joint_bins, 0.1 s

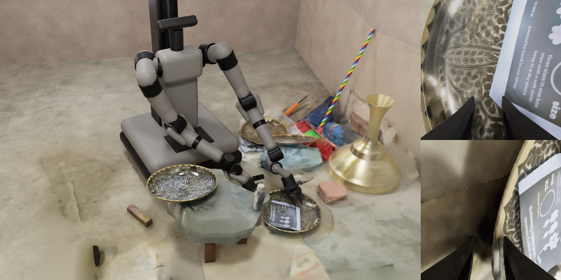R joints 5 -19 -30 -57 -107 3 -34, 471 165 28, 49 31 -82, 68 45 58, 29. L joints -16 20 -17 -50 0 15 -5, 551 318 31, 67 8 -74, -31 -88 -37, 28. Camera 1642 -719 1373, -73 39 -56, 47 88 0

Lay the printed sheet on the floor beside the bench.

128 128 128 128 128 129 128 0 127 126 129 131 125 127 127 54
